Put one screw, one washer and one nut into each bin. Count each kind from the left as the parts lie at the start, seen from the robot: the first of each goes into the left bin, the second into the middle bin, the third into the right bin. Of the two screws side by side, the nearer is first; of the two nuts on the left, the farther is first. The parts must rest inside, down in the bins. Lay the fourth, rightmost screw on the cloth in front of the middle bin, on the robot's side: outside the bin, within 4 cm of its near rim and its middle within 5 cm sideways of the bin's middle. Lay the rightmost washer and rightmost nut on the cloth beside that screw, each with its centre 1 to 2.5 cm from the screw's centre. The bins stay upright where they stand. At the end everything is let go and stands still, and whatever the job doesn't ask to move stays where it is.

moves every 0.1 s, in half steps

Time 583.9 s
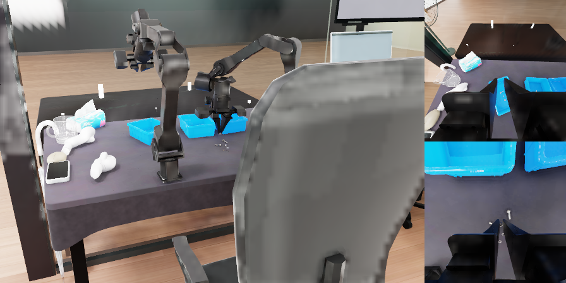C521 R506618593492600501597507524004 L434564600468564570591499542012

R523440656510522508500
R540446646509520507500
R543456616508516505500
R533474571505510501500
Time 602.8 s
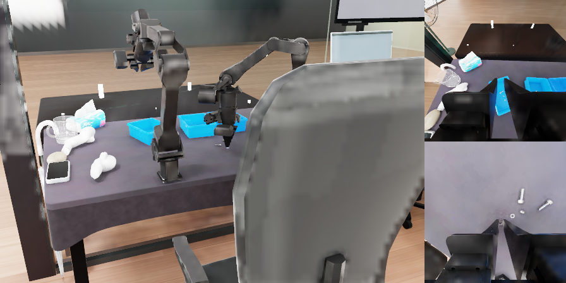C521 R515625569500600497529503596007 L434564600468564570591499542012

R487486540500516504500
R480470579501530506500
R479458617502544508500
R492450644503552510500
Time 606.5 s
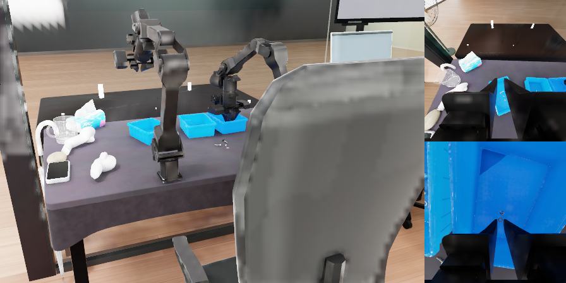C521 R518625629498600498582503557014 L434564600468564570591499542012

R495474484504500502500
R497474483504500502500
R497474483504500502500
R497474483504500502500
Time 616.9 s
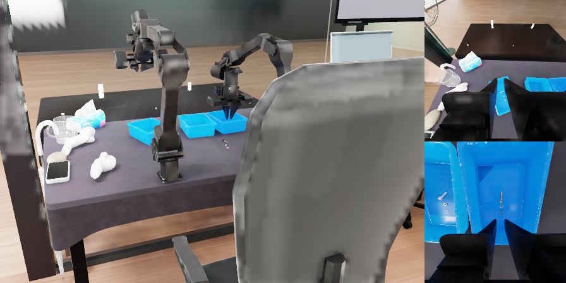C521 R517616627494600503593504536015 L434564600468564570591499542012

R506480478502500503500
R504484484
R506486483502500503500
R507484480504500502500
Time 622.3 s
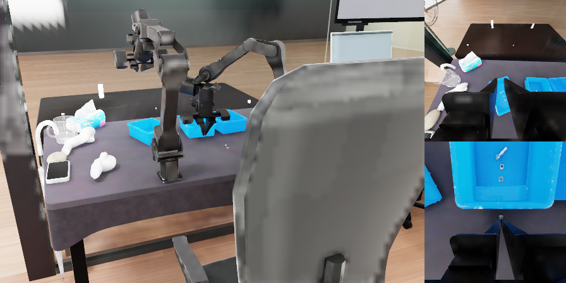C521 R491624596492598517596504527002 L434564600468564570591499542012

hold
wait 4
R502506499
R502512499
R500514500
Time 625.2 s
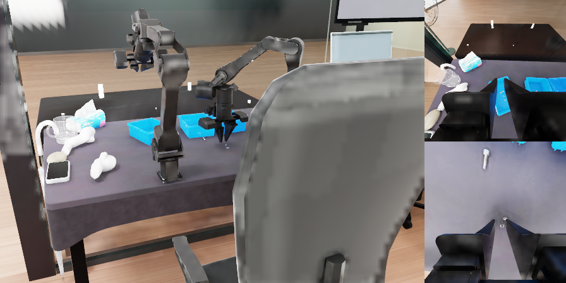C521 R511624577497600500587502550019 L434564600468564570591499542012

R531504475494490497500
R507500496
hold
hold
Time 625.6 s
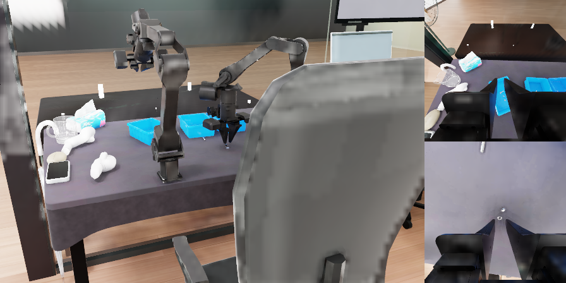C521 R514624575498600498585503552019 L434564600468564570591499542012

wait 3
R500508500500496500500
R500516500500492500500
R500518500500492500500
R500514500500492500500
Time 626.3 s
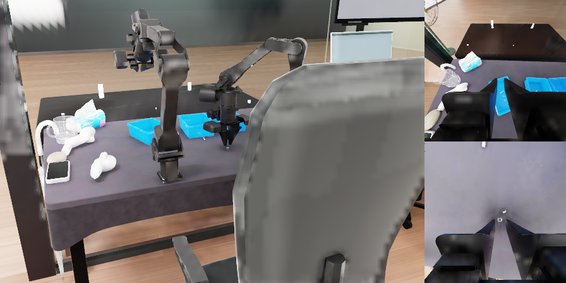C521 R514626575498600498583503556019 L434564600468564570591499542012

R500512500500492500500
R500510500
R500508500
R498508501
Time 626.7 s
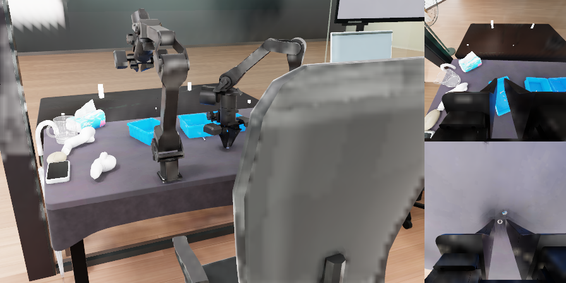C521 R514628575498600498581503558019 L434564600468564570591499542012

R500508500
R500504500500500500487
R500500500500500500487
R500502500499500498495
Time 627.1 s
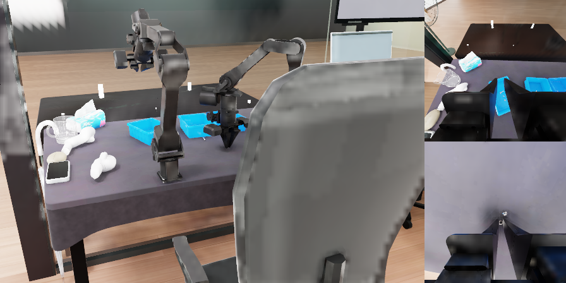C521 R514629576498600498581503558006 L434564600468564570591499542012

hold
R500488500
R500476500
R502470499500500500507
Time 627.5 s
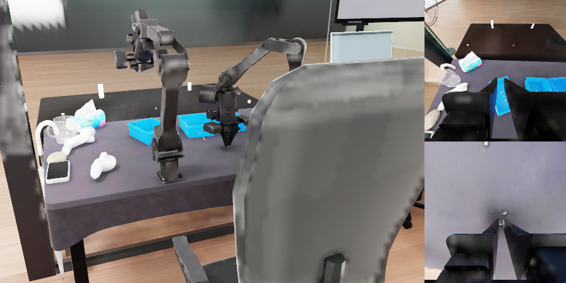C521 R514626576499600498581502558006 L434564600468564570591499542012

R501484497
R498492501
hold
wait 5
R486498508501504502500
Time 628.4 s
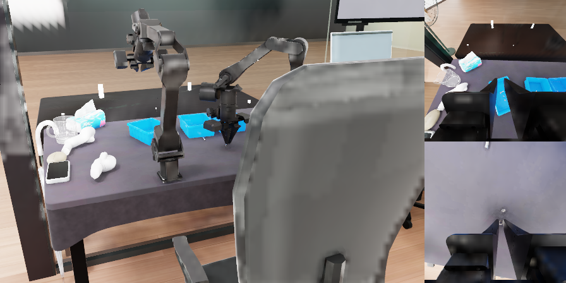C521 R514625576498600498581502558006 L434564600468564570591499542012

R456494531508516505500
R420490557516532507500
R397490577520542511500
R393492582520544511500
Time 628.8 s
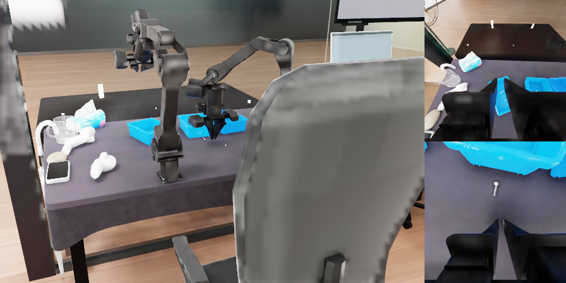C521 R497624587494599509592502540006 L434564600468564570591499542012

R410498572518538510500
R441500546511526507500
R474500520505510504500
R494500506
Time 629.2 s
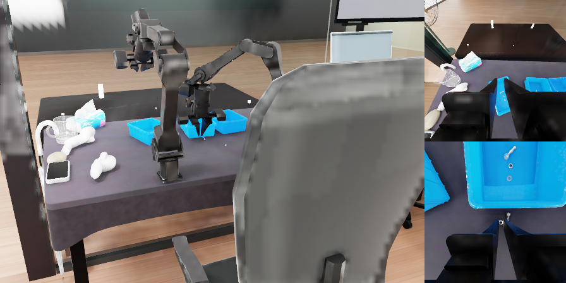C521 R487624595492598517597504525006 L434564600468564570591499542012

hold
hold
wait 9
R499506498
R499514498
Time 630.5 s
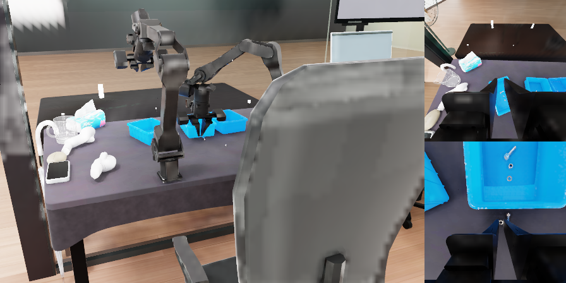C521 R487625595492598517597504526006 L434564600468564570591499542012

R500516500
R502516499
R500512500
R500510500
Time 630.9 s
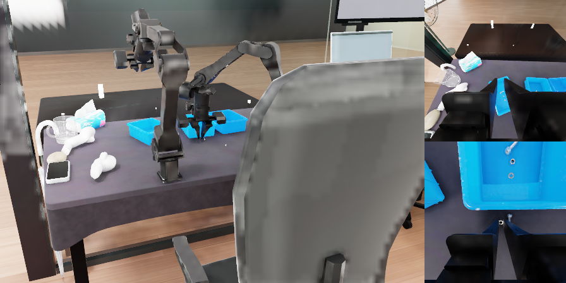C521 R487627595492598517597504526006 L434564600468564570591499542012

R500508500
R500506500500500500514
R502504499500500500510
R500500500500500500505
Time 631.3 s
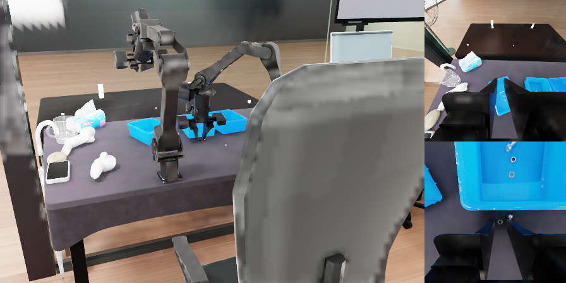C521 R487628595492598517597504526016 L434564600468564570591499542012

R500500500500500500495
R499488498500500500505
R502478499
R500472500
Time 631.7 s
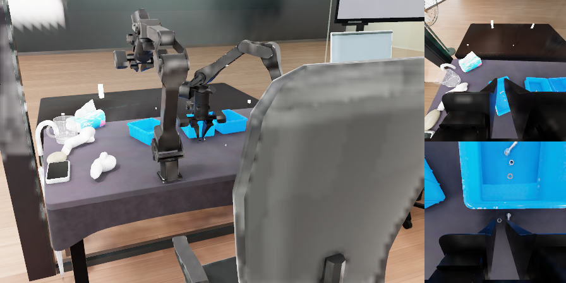C521 R487626595492598517597503526015 L434564600468564570591499542012

R499484498
R498494501
hold
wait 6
R516500491496506500500
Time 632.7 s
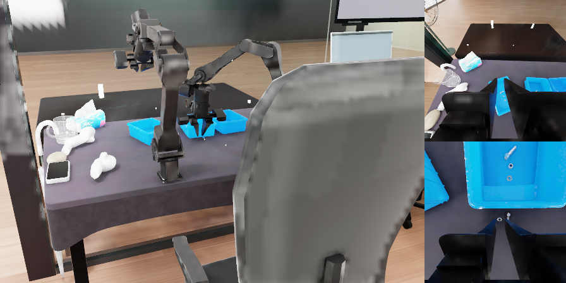C521 R487624595492598517597503526015 L434564600468564570591499542012

R550498471487520501500
R594502447476534498500
R618504433472542496500
R612508434474540495500
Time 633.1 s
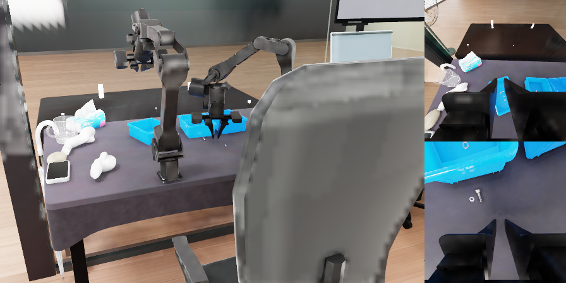C521 R502623587495600506600504506015 L434564600468564570591499542012

R576508453482528497500
R533504478492514498500
R509500495
hold
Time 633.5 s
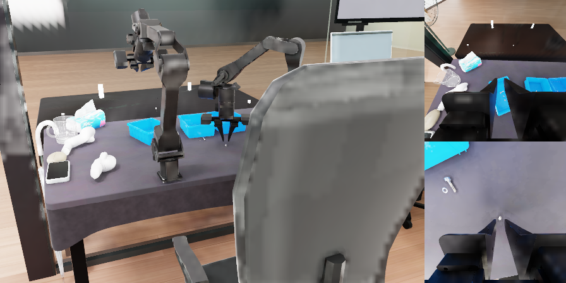C521 R511624581497600499600502492015 L434564600468564570591499542012

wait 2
R500506500
R500514500
R502516499
R503514501
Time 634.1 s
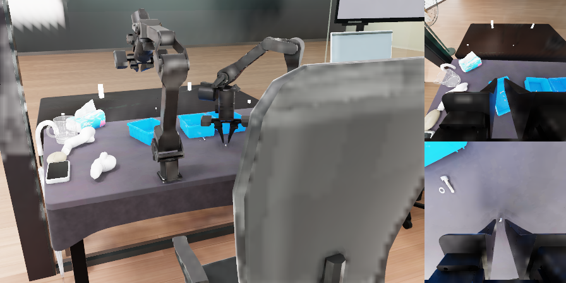C521 R511626581497600499600503492015 L434564600468564570591499542012

R502514499
R502512499
R502510499
R500506500
